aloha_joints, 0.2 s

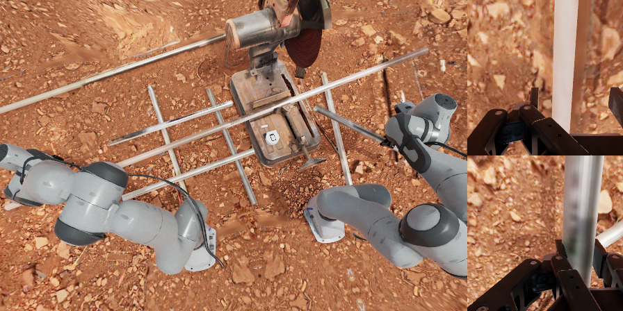R joints -5 -36 -47 -155 -31 122 -75, 225 -591 198, -2 2 -100, -75 66 3, 28. L joints 55 23 -1 -108 -2 129 138, 360 805 129, 0 -6 -100, 99 16 -1, 68. Camera -36 133 1264, 29 -6 -96, -19 -98 0
[0.968, 0.406, -0.012, -1.891, -0.039, 2.250, 2.408, 0.78, -0.096, -0.627, -0.821, -2.701, -0.546, 2.138, -1.311, 0.32]

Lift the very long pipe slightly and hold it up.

[0.972, 0.425, -0.011, -1.868, -0.040, 2.242, 2.414, 0.78, -0.100, -0.646, -0.808, -2.697, -0.545, 2.119, -1.305, 0.00]
